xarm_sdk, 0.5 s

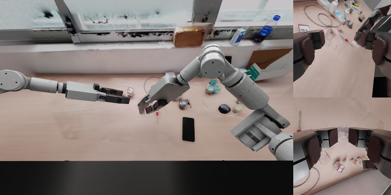R 412 14 116, -9 55 -83, -21 80 56, 25. L 477 123 166, 17 -84 -52, -73 -46 50, 102. Base. Head 0 58. Camera 65 -2 822, 53 0 -85, 0 -100 0
right.set_servo_cartesian([412.0, 13.9, 116.5, 146.1, 2.5, -166.8])
right.set_gripper_position(210)
left.set_servo_cartesian([476.7, 122.6, 166.2, 135.8, -44.0, -24.0])
left.set_gripper_position(847)
base.move(0.0, 0.0, 0.0)
head.move(0.0, 58.0)

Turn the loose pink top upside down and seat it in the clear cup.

right.set_servo_cartesian([421.8, 10.6, 145.0, 133.0, 2.5, -169.6])
right.set_gripper_position(205)
left.set_servo_cartesian([474.4, 105.7, 183.7, 131.2, -55.6, -24.0])
left.set_gripper_position(844)
head.move(0.0, 57.9)
